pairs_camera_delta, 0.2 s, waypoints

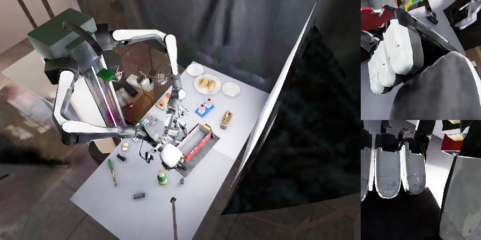R -37 208 1161, 30 20 93, -77 -52 36, 34, tips 33 100 73, 35 39 78, 22 74 4, 40 70 -7, 51 71 -24. L 13 95 1253, 42 75 52, -63 65 -42, 39, tips 34 -101 84, 36 -35 86, 20 -70 21, 33 -71 6, 48 -69 -7. Camera 1161, 0 -56 -83

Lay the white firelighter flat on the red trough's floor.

R: position x=-11 y=-7 z=-30 rotation rx=-2.6 ry=-0.2 rz=-3.8 grip=+7 index index_x=+0 index_y=+1 index_z=+0 | L: position x=-27 y=-25 z=-15 rotation rx=+0.4 ry=-2.9 rz=-0.3 grip=+4 thumb thumb_x=+0 thumb_y=+0 thumb_z=+0 index index_x=+0 index_y=+0 index_z=+0
